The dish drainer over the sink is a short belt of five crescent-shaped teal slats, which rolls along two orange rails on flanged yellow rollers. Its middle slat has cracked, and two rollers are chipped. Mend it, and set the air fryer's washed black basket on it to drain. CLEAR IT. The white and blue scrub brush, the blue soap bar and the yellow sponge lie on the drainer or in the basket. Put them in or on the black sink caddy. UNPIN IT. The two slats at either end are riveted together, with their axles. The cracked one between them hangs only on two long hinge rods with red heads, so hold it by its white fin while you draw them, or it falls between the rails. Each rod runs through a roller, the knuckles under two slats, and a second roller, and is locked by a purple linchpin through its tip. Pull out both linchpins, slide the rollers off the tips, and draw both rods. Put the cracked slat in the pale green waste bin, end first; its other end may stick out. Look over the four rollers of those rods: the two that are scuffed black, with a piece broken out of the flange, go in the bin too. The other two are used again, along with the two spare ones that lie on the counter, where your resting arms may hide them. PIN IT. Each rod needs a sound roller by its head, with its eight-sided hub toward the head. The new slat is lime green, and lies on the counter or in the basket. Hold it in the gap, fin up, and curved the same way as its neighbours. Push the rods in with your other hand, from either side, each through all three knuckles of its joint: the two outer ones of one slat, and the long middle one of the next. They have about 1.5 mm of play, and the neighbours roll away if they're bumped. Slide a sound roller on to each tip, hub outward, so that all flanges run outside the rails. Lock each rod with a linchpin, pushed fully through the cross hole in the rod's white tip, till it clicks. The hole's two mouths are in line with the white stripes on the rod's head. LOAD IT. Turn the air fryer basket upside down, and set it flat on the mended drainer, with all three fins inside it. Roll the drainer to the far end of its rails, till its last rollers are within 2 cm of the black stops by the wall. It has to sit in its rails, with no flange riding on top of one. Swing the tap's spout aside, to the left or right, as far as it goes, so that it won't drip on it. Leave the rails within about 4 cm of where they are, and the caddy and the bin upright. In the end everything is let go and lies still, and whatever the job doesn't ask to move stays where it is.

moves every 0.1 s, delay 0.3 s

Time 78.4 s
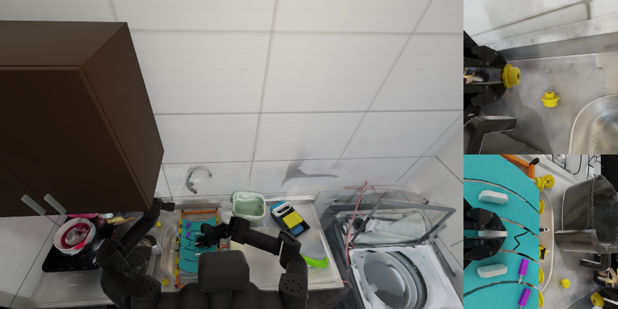C546 R458816373430571493491500600008e574746336 L372812418456587522505526404020e391735321

L498520501
L501514502
L501513501
L503508501499500500514
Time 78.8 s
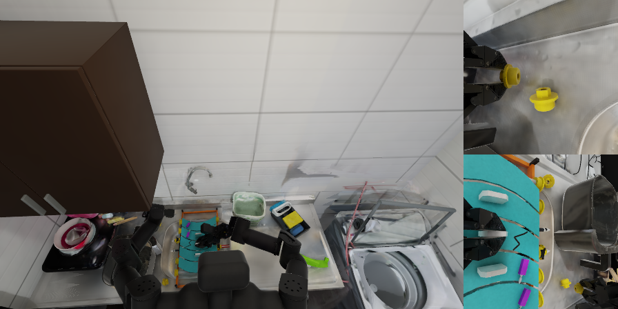C546 R458816373430571493491500600008e574746336 L367827418451585519504524403020e399741326

L504503501499500500514
L504501501500501500512
L503500502500501500505
L502500501
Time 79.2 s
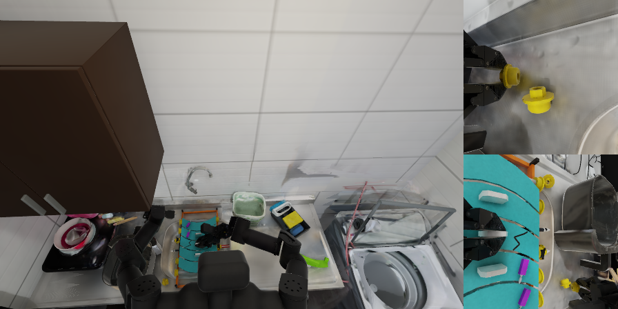C546 R458816373430571493491500600008e574746336 L366830418451585518505524403024e402742327

hold
L502500501
L502500501
hold
